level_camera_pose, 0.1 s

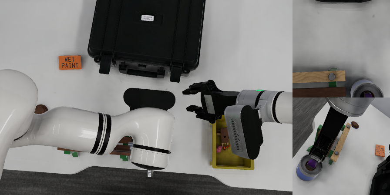R 102 802 186, -66 72 23, -25 -49 83, 35. L 10 880 92, 0 100 9, 100 0 -7, 10. Camera 975, 0 97 23, 100 0 0
R525701297434572523475451583035 L503720273500600509600500493010

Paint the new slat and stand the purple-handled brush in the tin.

L503719273500600509600500493000
